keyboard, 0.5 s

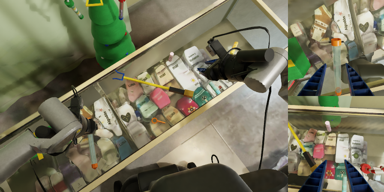R 244 774 326, -36 84 40, 77 3 64, 40. L -238 856 78, -1 100 0, 98 1 21, 44. Camera 910, 0 97 25, 100 0 0

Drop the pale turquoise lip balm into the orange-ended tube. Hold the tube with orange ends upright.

R> d71 f74 s50 k20 e3 l16
